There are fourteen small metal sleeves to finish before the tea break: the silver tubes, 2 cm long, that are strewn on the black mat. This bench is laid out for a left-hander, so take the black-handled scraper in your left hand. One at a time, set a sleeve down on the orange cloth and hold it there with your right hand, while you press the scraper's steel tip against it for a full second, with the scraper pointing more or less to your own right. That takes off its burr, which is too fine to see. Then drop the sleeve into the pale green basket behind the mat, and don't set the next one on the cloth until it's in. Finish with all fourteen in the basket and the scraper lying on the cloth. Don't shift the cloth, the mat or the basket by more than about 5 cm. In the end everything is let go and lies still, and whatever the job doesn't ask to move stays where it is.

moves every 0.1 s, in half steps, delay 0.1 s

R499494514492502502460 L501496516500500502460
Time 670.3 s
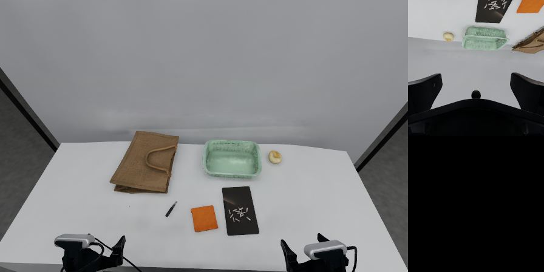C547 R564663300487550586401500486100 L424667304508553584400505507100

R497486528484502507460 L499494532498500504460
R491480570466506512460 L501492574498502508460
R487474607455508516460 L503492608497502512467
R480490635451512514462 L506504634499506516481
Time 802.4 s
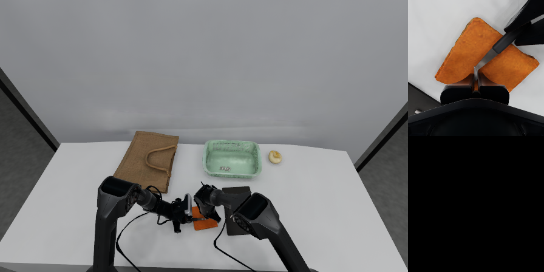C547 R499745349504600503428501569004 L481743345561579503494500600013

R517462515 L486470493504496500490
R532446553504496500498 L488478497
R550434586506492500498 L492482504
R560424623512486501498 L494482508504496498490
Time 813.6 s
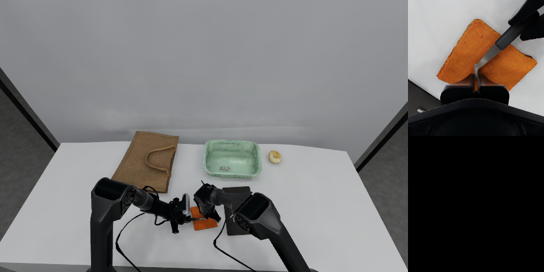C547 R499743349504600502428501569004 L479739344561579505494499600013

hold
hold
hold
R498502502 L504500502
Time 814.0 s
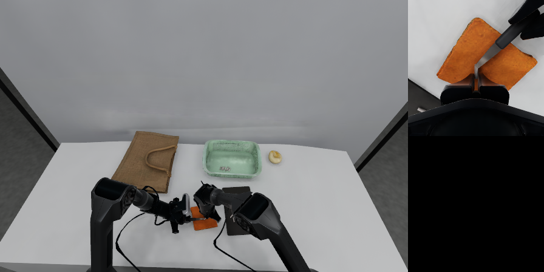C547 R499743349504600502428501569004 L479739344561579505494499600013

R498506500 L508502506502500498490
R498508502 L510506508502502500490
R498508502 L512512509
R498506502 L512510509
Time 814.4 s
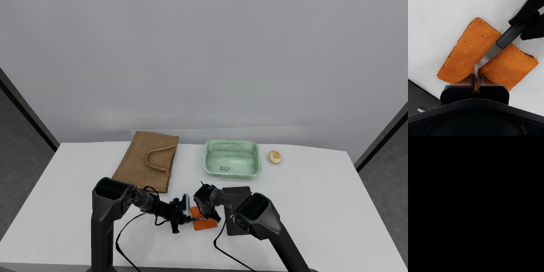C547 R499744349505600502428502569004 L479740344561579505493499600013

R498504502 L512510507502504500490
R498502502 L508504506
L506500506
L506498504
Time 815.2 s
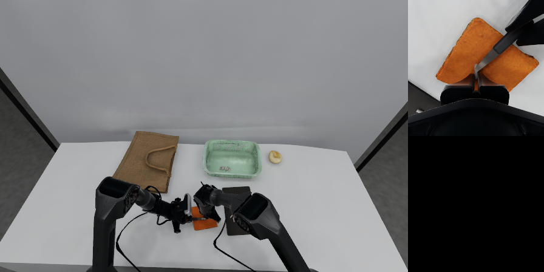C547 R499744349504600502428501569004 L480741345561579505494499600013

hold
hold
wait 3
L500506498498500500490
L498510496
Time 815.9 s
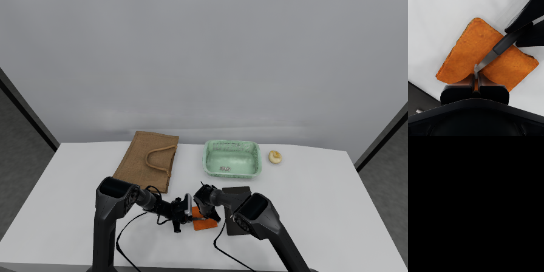C547 R499744349504600502428501569004 L481741345561579504495498600013

L498512496496500500490
L498510498
L498508500
L498506500
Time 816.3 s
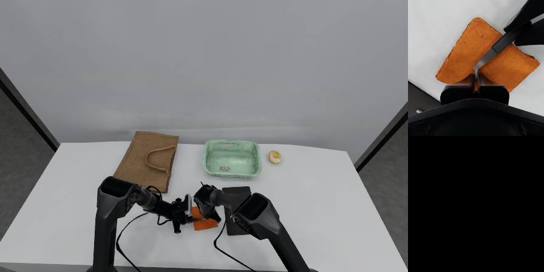C547 R500745349505600502427502569004 L481742345561579503496499600013

L496506500
L496506500
L496506500
L496504500
L496504500
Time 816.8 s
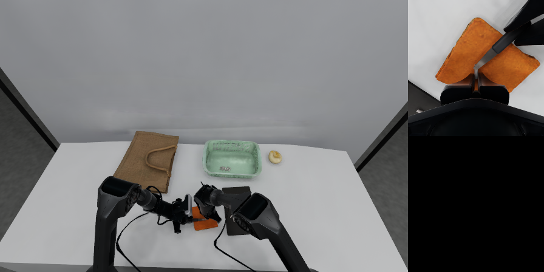C547 R500745349505600502427502569004 L481743345561579503496500600013

L496504500
L496504500
L496504500
L496504500
L496504500
L498504498
L498502498
L498502498
L496502500
L498502500
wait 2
R498494500 L496484498502498500490
R498486500 L492468498504496500490
R506474508 L488468495
R517464517 L488472493
R536450550502482500498 L496480494
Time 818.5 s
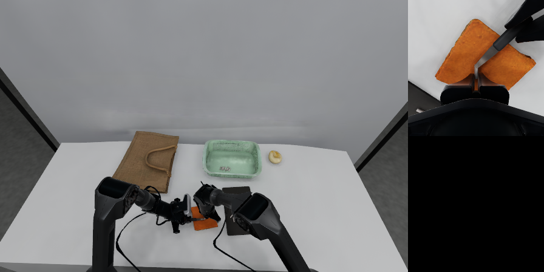C547 R499743349504600503428500569004 L479741345560580505494498600013

R554436588504466498498 L498486494
R568422629512432497498 L498492492
R571416649518406495498 L502490494
R571426651524382489498 L506486498
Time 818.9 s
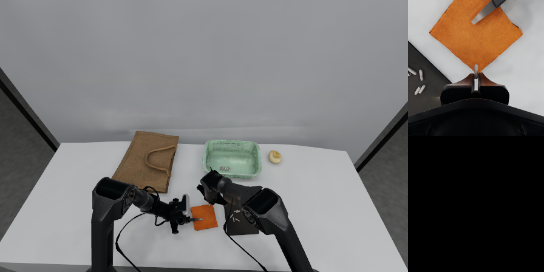C547 R505733364500600508414496551004 L478740344559581505493498600013

R569434649525370483498 L508486498
R571454651527366477498 L508486498
R573474651527366473498 L508486500
R572510637525384473498 L506490500
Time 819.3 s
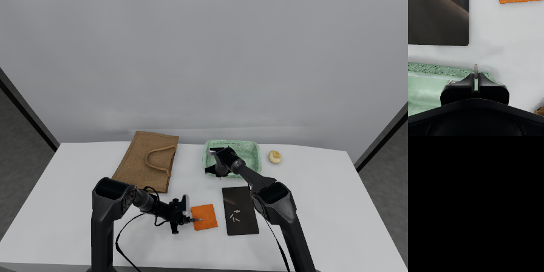C547 R515721392495597524402500481004 L478740344560580505493499600013

R568536625521400473498 L504494500
R550566590515428477498
R537586558509448484498
R521580529502470490498
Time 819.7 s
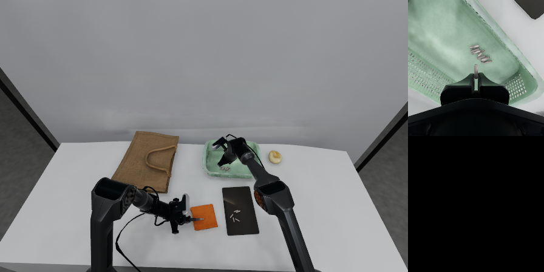C547 R525726412492594533425516435004 L479739344561579505494498600013

R509564518500486496498
R507536512
R506516506
R508508504
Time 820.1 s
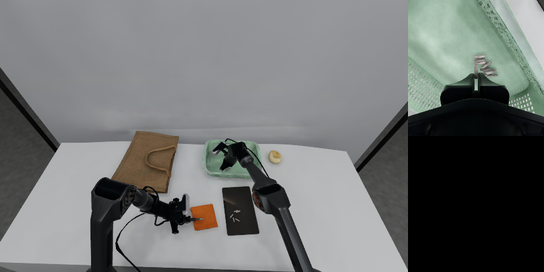C547 R526735414491594533432518429004 L479739344561579505494498600013

R508506502
R508508502
R510508500
R508508500
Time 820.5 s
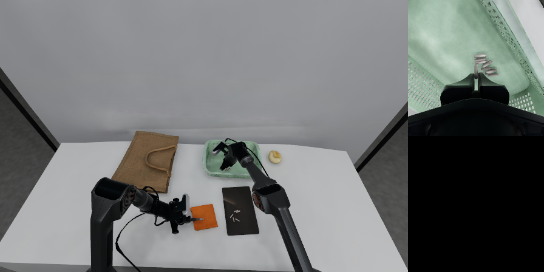C547 R526735415491594533432518429004 L479739344561579505494498600013

R506506500
R502506498
R500504498
hold
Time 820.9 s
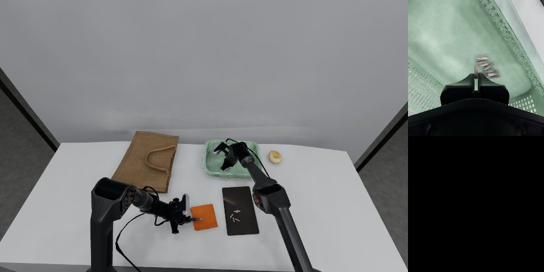C547 R527736415491594533432518429004 L479739344561579505494498600013

hold
R500500500500500500514
R500500500500500500513
R500500500500500500508
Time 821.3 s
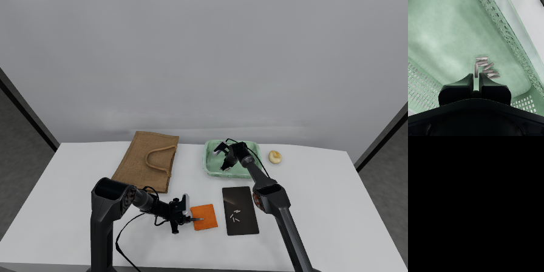C547 R527736415491594533432518429011 L479739344561579505494498600013

hold
hold
hold
R500486496
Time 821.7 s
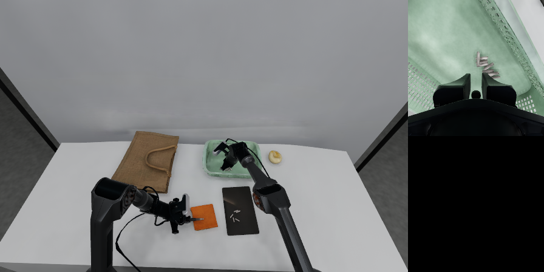C547 R527736415491594533432518429015 L479739344561579505494498600013

R500470494
R497438476500486494500
R494408462500472490500
R489414424497452482500
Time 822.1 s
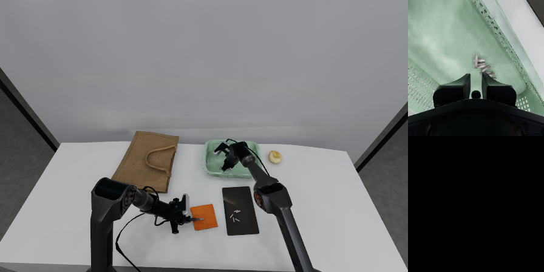C547 R528732412492595530435518426015 L479739344561579505494498600013

R485436393495436476500
R480474363493416470500
R475498351493400468500
R477512347491388470500
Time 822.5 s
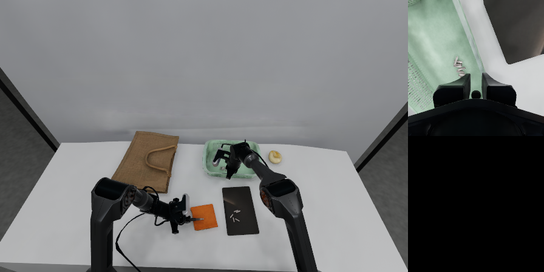C547 R527723393493597521468518407015 L479739344561579505494498600013

R481520347489382472500
R483526349489384476500
R483532349487386481500
R484542361489400486500
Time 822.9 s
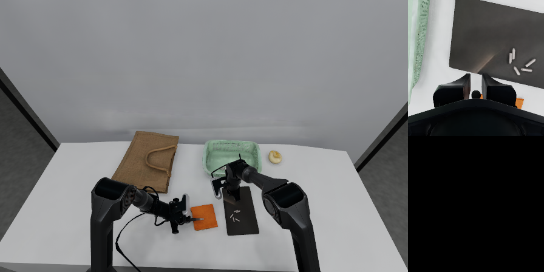C547 R525728366497600508532509406015 L479739344561579505494498600013

R484552371490412490500
R486556411494436494500
R489556442496456496500
R491546474500476500500
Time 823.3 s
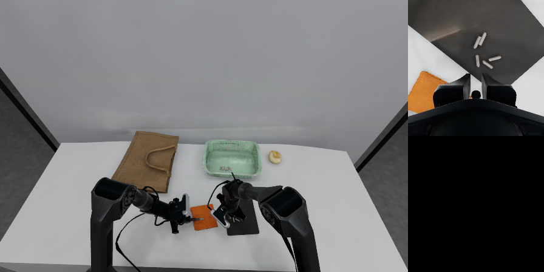C547 R523736346500600501572501430015 L479739344561579505494498600013

R497542488500490500500
R498532492
R498526494
R498520494
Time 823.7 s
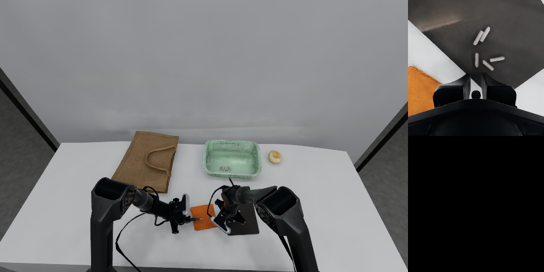C547 R522742345499600501576501435015 L479739344561579505494498600013

R500518494
R502512498
R506508502
R510506508
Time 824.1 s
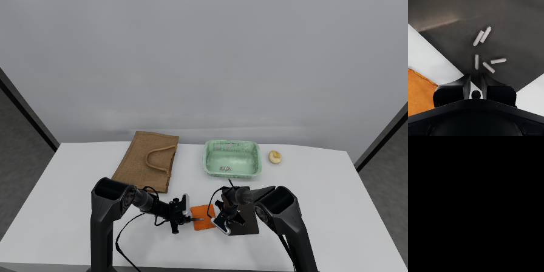C547 R522744344499600501576501435015 L479739344561579505494498600013

R515504515
R515504515
R509502516
R504502508
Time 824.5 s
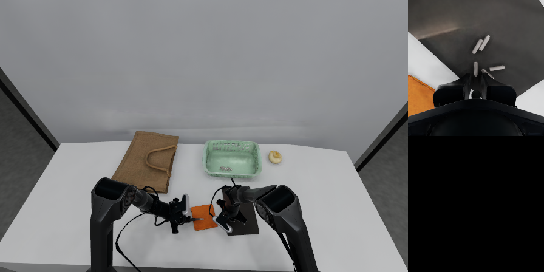C547 R524745346499600501576501436015 L479739344561579505494498600013

R502502504
hold
hold
R500502502498500500485
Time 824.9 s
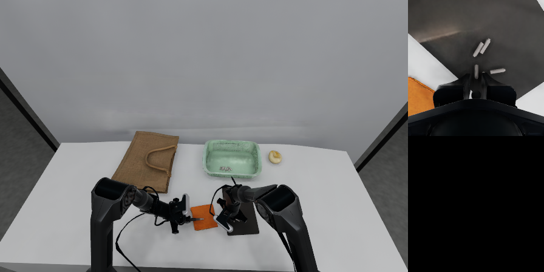C547 R525745347499600501577501436015 L479739344561579505494498600013

R500502500500500500485
R500502500
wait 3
R500486498500506498498
R498470498500514498498
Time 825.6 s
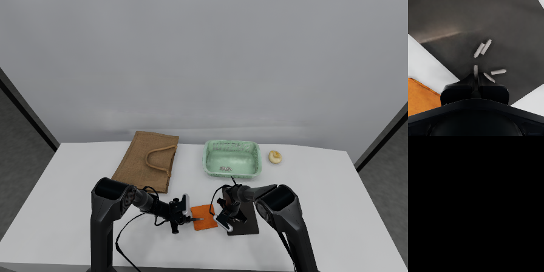C547 R525745347499600501576502435004 L479739344561579505494498600013

R486464501500556500498
R476460505500596500498
R468466509502622500498
R466472508502632500498
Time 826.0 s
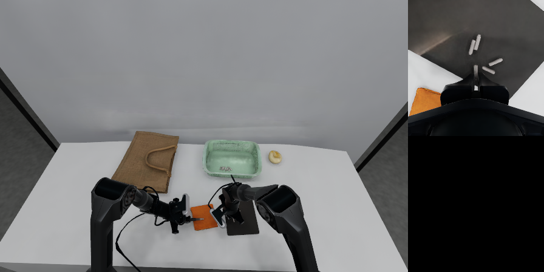C547 R523741348500600500549500413004 L479739344561579505494498600013

R466478508504634502498
R468482507504634502498
R470486507504634502498
R472490507504634502498
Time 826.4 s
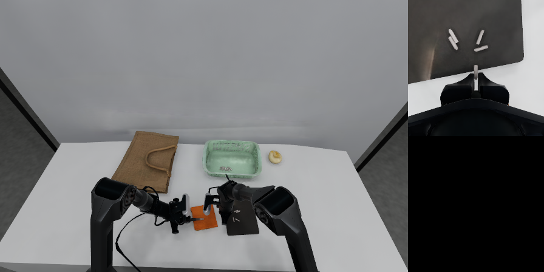C547 R518739349501600502474502403004 L479739344561579505494498600013

R472494505502636502498
R474498505502636502498
R474498503502634502498
R472498503502634502498
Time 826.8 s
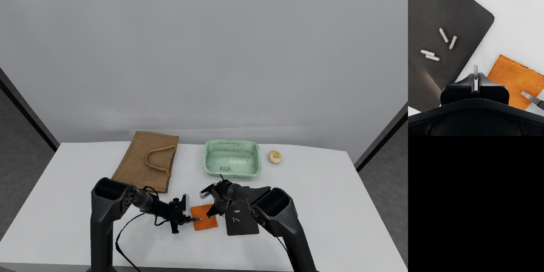C547 R513738350502600502414502450004 L479739344561579505494498600013

R470498503504634502498
R470498501504634502498
R466502502504634502498
R462504500504634502498
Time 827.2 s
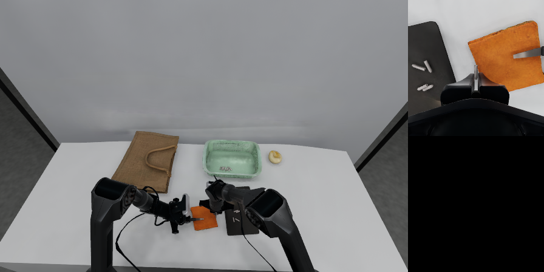C547 R508739351502600502403502525004 L479739344561579505494498600013

R458514496504594502498
R457522490502552500498
R465522490502518498498
R476516491
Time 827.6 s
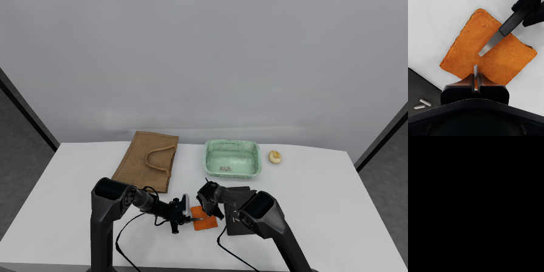C547 R501742350503600502427500569004 L479739344561579505494498600013

R488508495
R494500498
hold
R498496500
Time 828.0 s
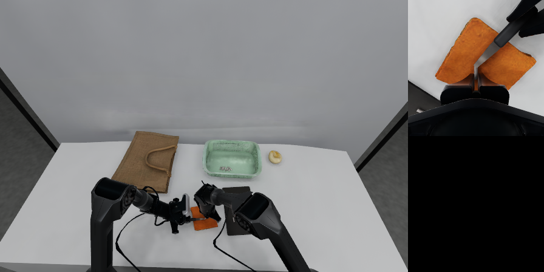C547 R499744349503600502429500570004 L479739344561579505494498600013

hold
hold
hold
hold
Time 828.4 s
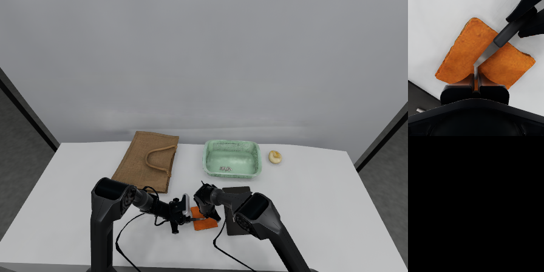C547 R499743349504600503428501570004 L479739344561579505494498600013

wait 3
R500502500 L502502502
R500506500 L504504504
R500508500 L508510508
R500510500 L510516510498502500490
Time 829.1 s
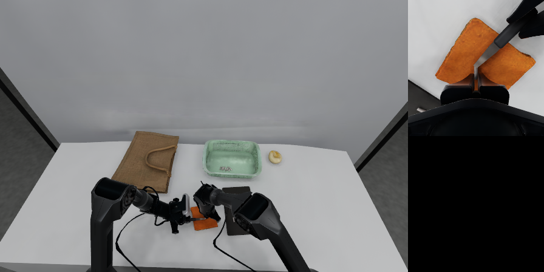C547 R499743349504600503428501569004 L479739344561579505494498600013

R498508500 L511518512
R498506502 L510516510
R496504502 L510510504
R496502502 L508506502
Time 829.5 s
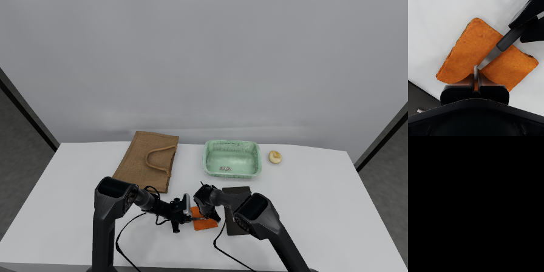C547 R499744349505600502428502569004 L479741345561579505494499600013

R496502502 L508504502
R498502502 L506502504
L506502504
L508502504
L506502502
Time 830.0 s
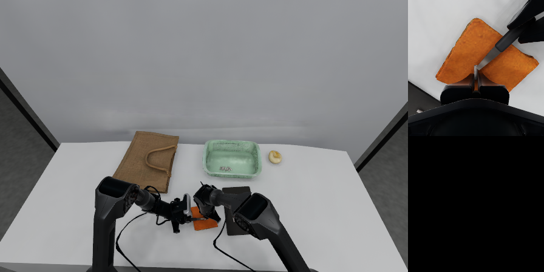C547 R499744349505600502428502569004 L480742345561579504494499600013

L504502500
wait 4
L500504500
L498508500498500500490
L498510500
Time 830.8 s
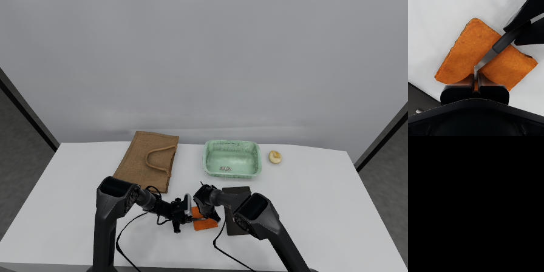C547 R499744349504600503428501569004 L480742345561579504495499600013

L498510500
L498508500
L496506500
L496506500
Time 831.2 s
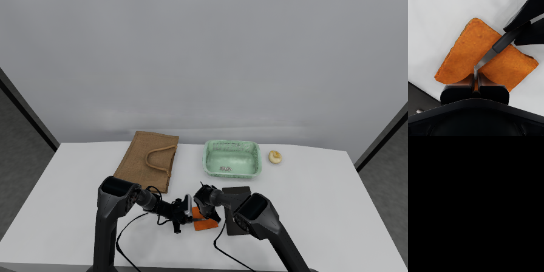C547 R500745349505600503428502569004 L481743345561579503495500600013

L496506500
L496506500
L496504500
L496504500
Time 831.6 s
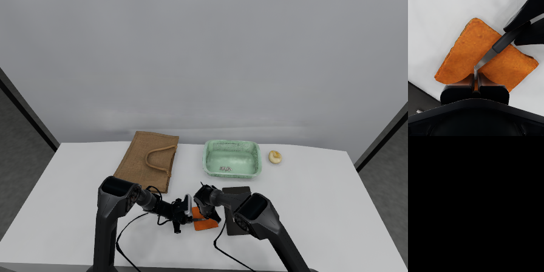C547 R500745349505600503428502569004 L481743345562579503496500600013

L496504500
L496504500
L496504500
L496504500
L496504500
L496504500
L496502500
L496502500
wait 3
R498492502 L496486498502500502490
R498486502 L496468498504498500490
R506474508 L492468494
R515462515 L490472490502498500490
R528448549504496502498 L496478490
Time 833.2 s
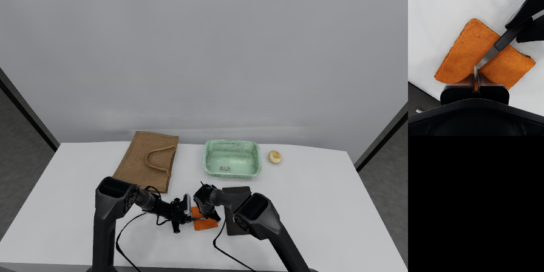C547 R499743349504600503428501569004 L479741345560580505493499600013

R544436584506492502498 L498486490
R552420628514486505498 L498492490
R551412652522480507498 L502490490
R549420654526474507498 L506486496502506494490
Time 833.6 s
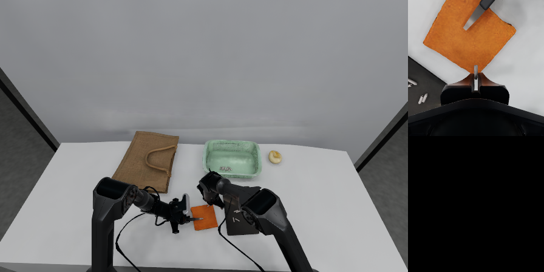C547 R503734364500600509425494566004 L478741344559581506491499600012

R547428654528470505498 L506486496502504494490
R549450656528468503498 L508486496502504494490
R553470656528470501498 L508488496502504494490
R552508640524474499498 L508488500
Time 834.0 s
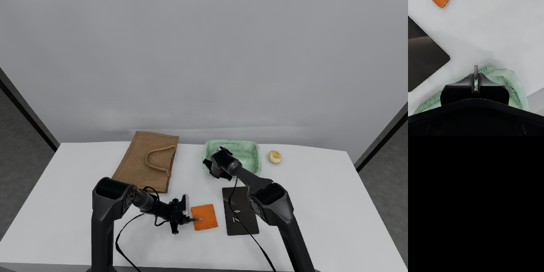C547 R510721392491596527417478551004 L478740344560580505492499600012

R550534626520478499498 L504492502
R536564590512482499498 L502496502
R527582561508486498498
R515574531502492498498
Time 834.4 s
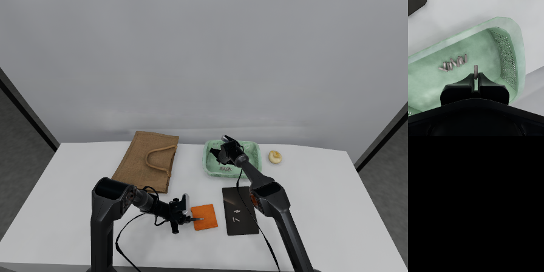C547 R517726412487592537412472539004 L479739344561579505493499600012

R507558520
R503528512
R504508510
R506500508
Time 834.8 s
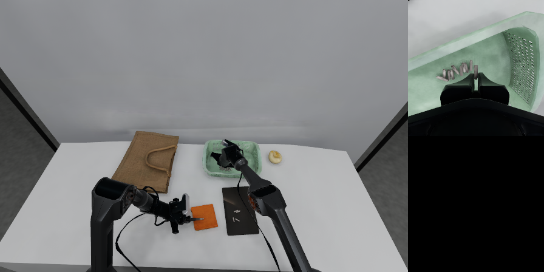C547 R517736414487593536411473537004 L479739344561579505493499600012

R506498508
R506502506
R506502506
R506500506
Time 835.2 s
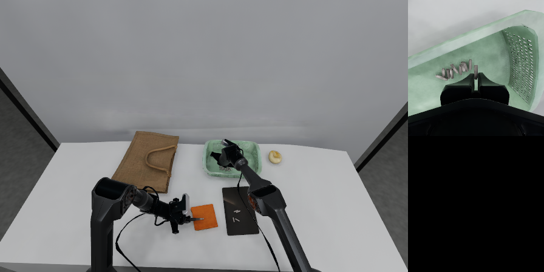C547 R517735415486592536411473537004 L479739344561579505493499600012

R504502504
hold
hold
hold
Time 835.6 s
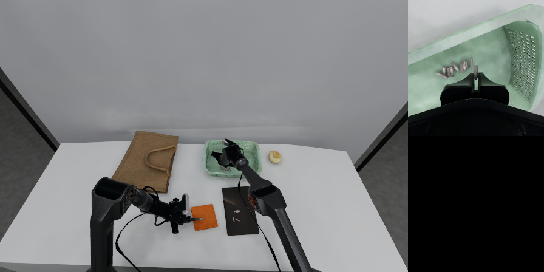C547 R518736415487592537411472536004 L479739344561579505493499600012

hold
hold
R500500498500500500514
R500500498500500500510
R500500498500500500506
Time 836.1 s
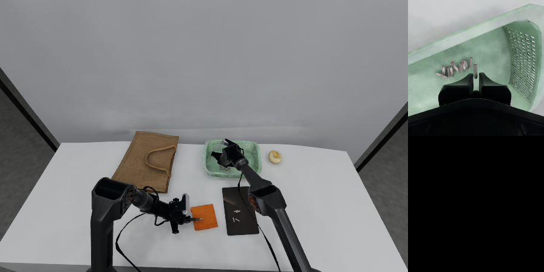C547 R518736415486592537411472536010 L479739344561579505493499600013

hold
hold
R500496500
R500478498
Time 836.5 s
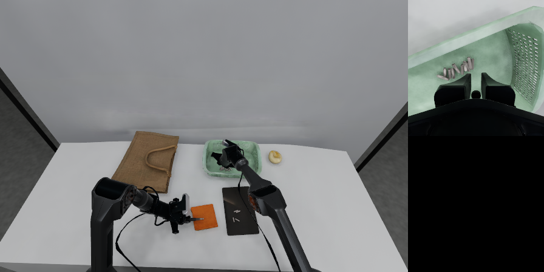C547 R518737415487592536411473537013 L479739344561579505493499600013

R502460496
R509434476496508502500
R516416455490516504500
R532432414480532507500
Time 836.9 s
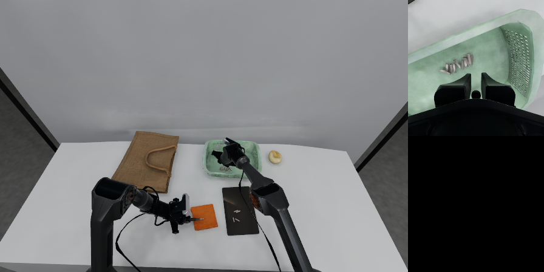C547 R519730413487592536411473538013 L479739344561579505493499600013

R545456384472544507500
R553492357464556508500
R557516347462562506500
R557532345464568504500
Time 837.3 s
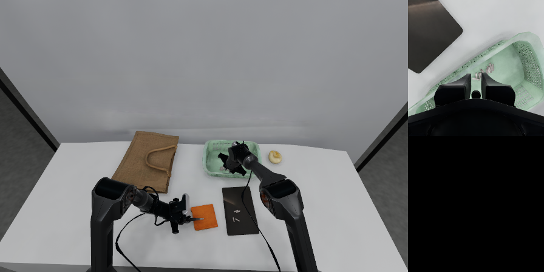C547 R526722393491597523424478562013 L479739344561579505493499600013

R557542345464570500500
R553552357470564497500
R550560368474556495500
R538562402482540495500
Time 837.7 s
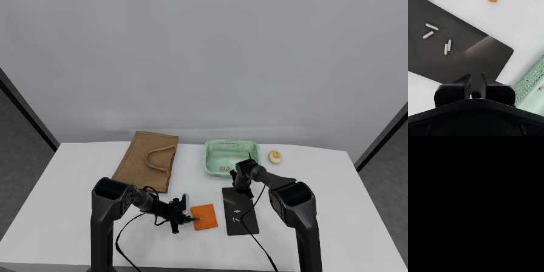C547 R536729367497600505452494588013 L479739344561579505493499600013

R525560433488528497500
R513546467494516496500
R507538484496510498500
R506528490496506498500
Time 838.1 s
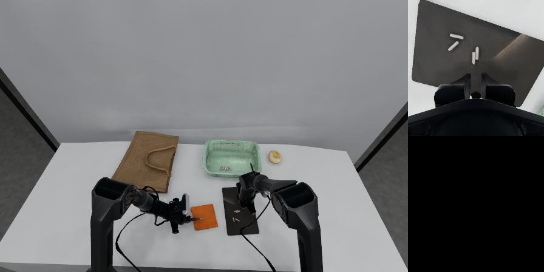C547 R540736357499600500466499594013 L479739344561579505493499600013

R505520488496504496500
R505514488496504496500
R505514488496502496500
R506514490
